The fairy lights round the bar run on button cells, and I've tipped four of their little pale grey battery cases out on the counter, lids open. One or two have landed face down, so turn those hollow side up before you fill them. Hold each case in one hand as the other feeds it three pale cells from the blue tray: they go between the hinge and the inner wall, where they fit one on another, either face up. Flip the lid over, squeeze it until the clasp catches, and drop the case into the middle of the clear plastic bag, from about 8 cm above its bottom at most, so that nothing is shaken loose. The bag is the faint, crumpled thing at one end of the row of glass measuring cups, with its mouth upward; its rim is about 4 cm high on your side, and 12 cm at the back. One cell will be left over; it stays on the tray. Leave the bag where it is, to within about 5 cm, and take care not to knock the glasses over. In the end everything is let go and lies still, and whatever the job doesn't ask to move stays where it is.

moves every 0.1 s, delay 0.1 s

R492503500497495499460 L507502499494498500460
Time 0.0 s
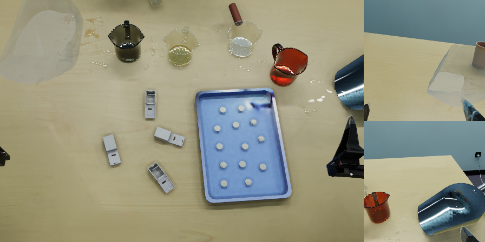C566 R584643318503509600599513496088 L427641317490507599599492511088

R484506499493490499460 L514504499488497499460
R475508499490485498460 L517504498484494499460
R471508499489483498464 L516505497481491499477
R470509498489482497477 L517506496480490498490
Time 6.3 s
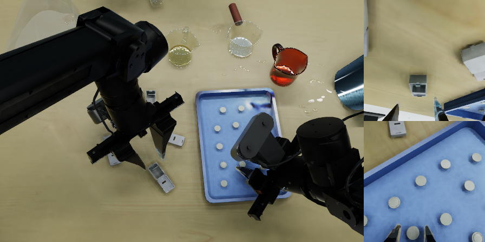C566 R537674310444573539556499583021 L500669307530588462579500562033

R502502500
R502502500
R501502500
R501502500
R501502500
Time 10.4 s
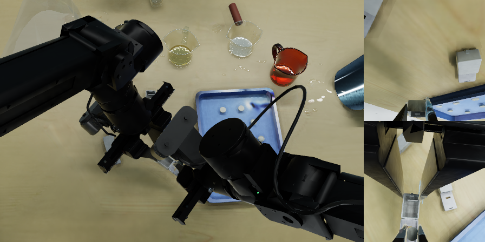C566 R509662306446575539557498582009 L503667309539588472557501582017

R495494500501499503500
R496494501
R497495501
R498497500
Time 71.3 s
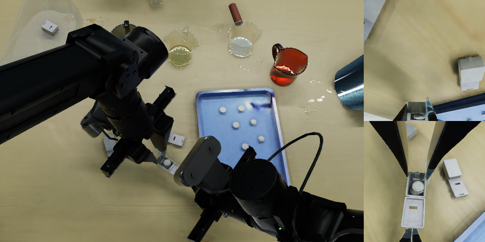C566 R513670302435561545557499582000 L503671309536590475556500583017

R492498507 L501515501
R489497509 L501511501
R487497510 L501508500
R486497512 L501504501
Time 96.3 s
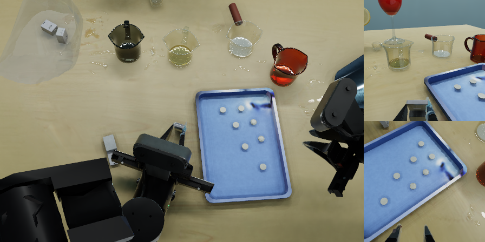C566 R559658316442573536554502584020 L509667322531504595595502469017

R478518528502504499500 L490502475
R488510520502504498500 L493502484
R487510520502503498500 L493502488498499500490
R482514523502503498500 L493501487
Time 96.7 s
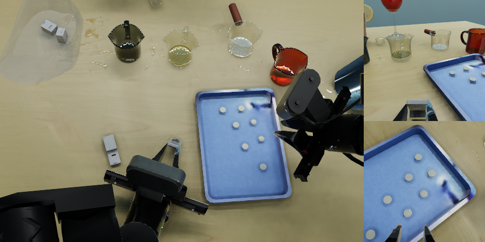C566 R551664322442573536555502583020 L507667315531506595595502469017

R480514525502502499500 L493502485
R486509523503503499500 L496503492
R489506520503503499500 L498502498
R495502514503503499500 L498502500499499501516
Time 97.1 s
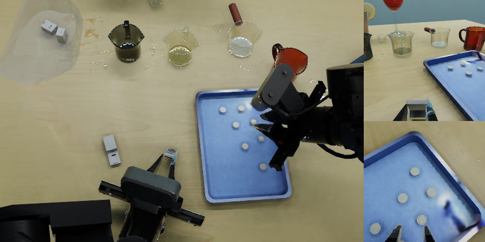C566 R543669328442574536555502583020 L506667311531506595595501468017

R500499510503502499500 L498502500499499501516
R502497507503502499500 L499503500499500501512
R502498506502502499500 L499503500
R503498506502502499500 L499502500
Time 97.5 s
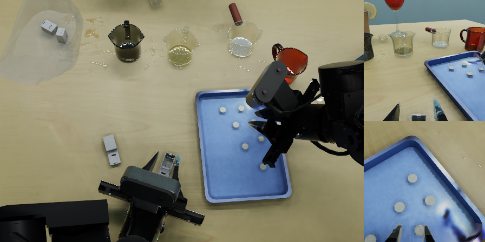C566 R543669328442573537556502583020 L505667311531507595595501469032

R503498506502502498500
R502498505
R501499503 L501495500493500502500
L501488500487500505500
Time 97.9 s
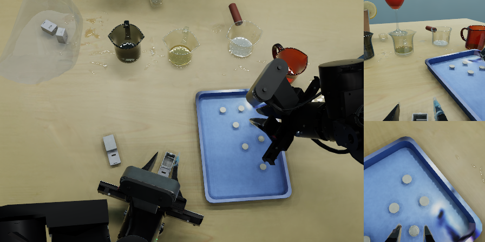C566 R543669330444573539557500582020 L505666311531510595595501469032

L500489501482500507500
L498497501479501510500
L497504500477500511500
L497507500477500511500
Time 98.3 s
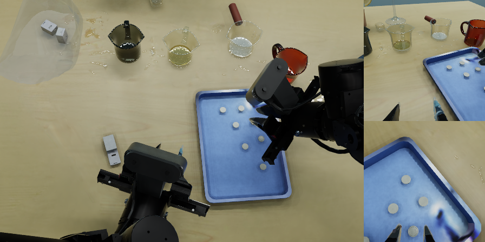C566 R543669330444573539557500582020 L506660312530529591595499469032

L496509500478500511500
L496507500478500509500
L498505499479500508500
L498504499479500508500
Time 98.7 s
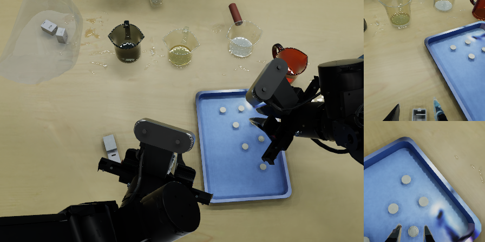C566 R543669330444573539557500582020 L506661312526556579595500469032

L498504500479500509500
L498505500478500509500
L498505500478501509500
L498505499479501508500
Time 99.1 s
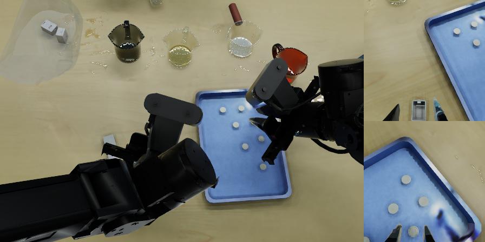C566 R543669330444573539557500582020 L506662313520577561595500469032

L498504499479501509500
L498504498479501509500
L497504499479501509500
L497504499479501509500
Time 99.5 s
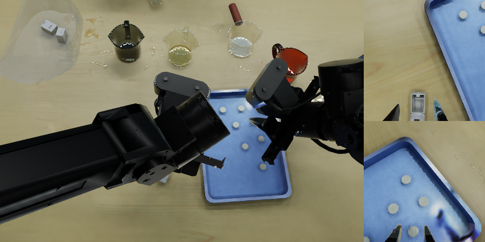C566 R543669330444573539557500582020 L507663314513591538595499470032

L498504500478501509500
L498504500478501508500
L497505499478501508500
L496505498478502509500
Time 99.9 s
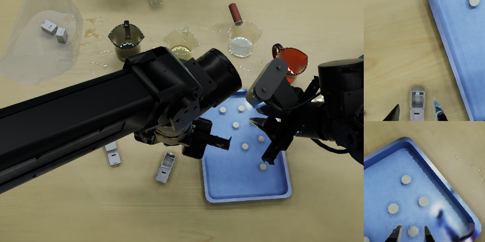C566 R543669330444573539557500582020 L508664316504599510596499471032

L497504498478502509500
L496503498478502509500
L496502497480501508500
L495501496481501507500
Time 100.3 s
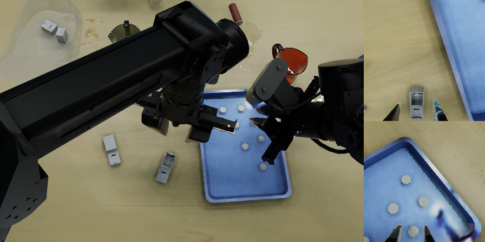C566 R543669330444573539557500582020 L508666318496599485596499471032

L495500495488501505500
L495499494494501503500
L497497495
L499498497
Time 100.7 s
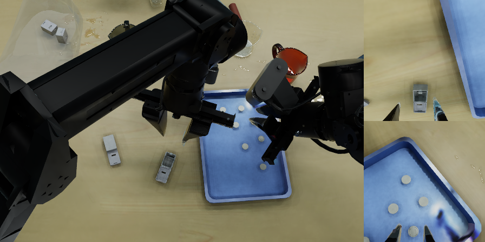C566 R543669330444573539557500582020 L507667318493597476596500471032

L499498497
L498498497
L499499498
L499499499
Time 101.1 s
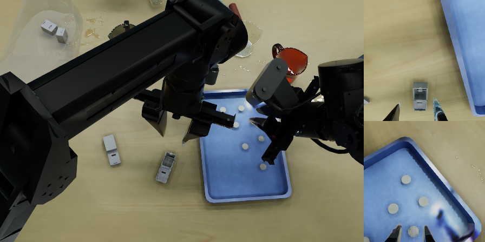C566 R543669330444573539557500582020 L507666317492596475595500470032

hold
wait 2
R502508500 L499508494496501501500
R503515499 L497517488492502502500
R502518498 L497521488491502503500
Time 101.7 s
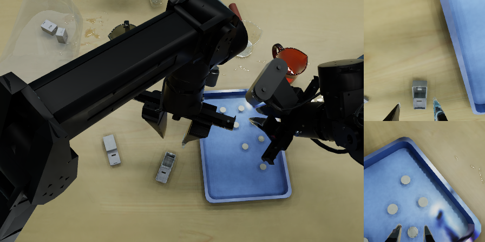C566 R543670330444573539557500582020 L507667316491596472595500469032

R501516499 L499519492492501503500
R500508501 L500516497494501502500
R500504500 L500515498494500502500
R501503499 L499508500496500501500
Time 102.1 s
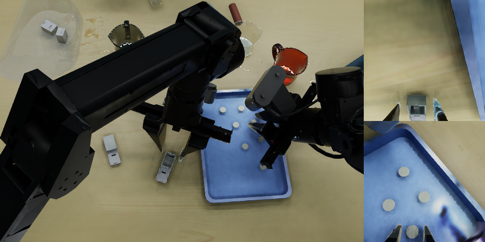C566 R544674330444573539557500582020 L507675313487592462595500468032

R501503499 L499503500
R501503499500499500488 L499502500500500501478
R500503499500499500488 L499502500500500501478
R500503498500499500493 L500502501500500500487
